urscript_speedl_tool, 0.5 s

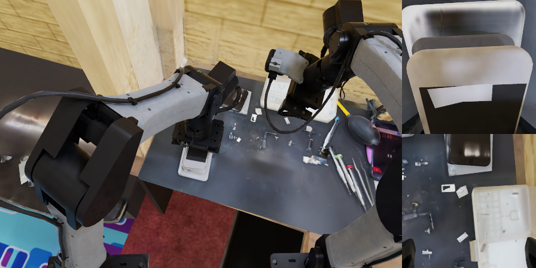R 197 586 368, -31 93 22, 35 -10 93, 93. L -7 680 282, -1 100 -1, 98 1 -22, 60. Camera 703, 0 91 42, 100 0 0

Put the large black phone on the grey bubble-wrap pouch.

speedl(in_tool([0.000, 0.000, 0.000, 0.00, 0.00, 0.00]), a=5) # right
rq_move(10) # right
speedl(in_tool([0.013, 0.004, -0.029, 0.00, 0.07, 0.00]), a=5) # left
rq_move(34) # left
